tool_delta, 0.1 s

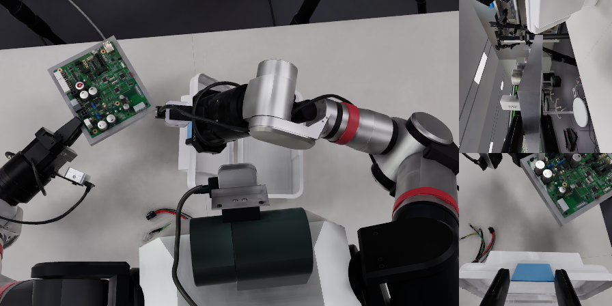R -70 947 197, -59 81 1, 1 0 100, 48. L -320 1001 214, 70 1 71, -1 100 -1, 16. Camera 1212, 0 99 15, 100 0 0

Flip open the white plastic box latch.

R500499502500493500490 L500500500500500500484
